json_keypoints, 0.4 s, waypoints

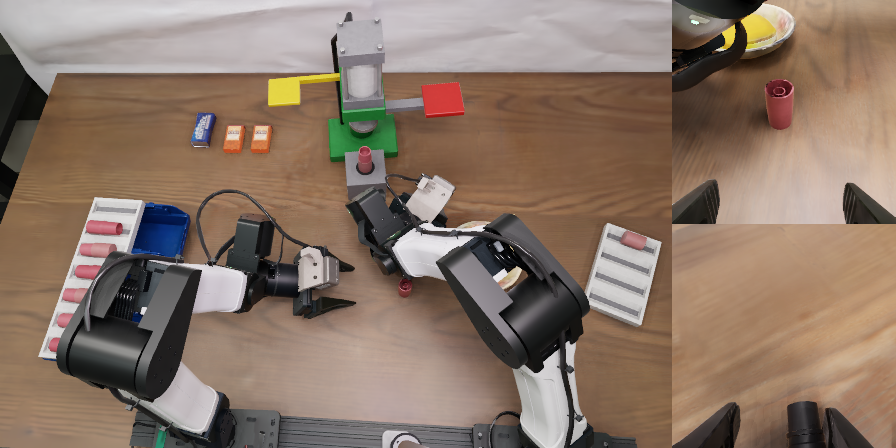R 410 -91 36, 72 -42 -55, -54 -84 -7, 44. L 242 53 63, 8 -91 -40, -100 -9 0, 58. Camera -6 -4 856, 41 10 -90, 6 -100 -8
{"right": {"points": [323.5, -40.1, 102.0, 427.3, -63.9, 38.1, 392.6, -117.7, 33.9]}, "left": {"points": [232.4, 162.6, 111.0, 202.8, 49.7, 62.9, 280.6, 56.5, 62.7]}}

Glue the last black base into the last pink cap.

{"right": {"points": [315.9, -44.9, 81.8, 416.2, -69.8, 12.8, 381.4, -124.7, 12.6]}, "left": {"points": [232.3, 162.6, 110.9, 202.7, 49.7, 62.8, 280.6, 56.5, 62.7]}}
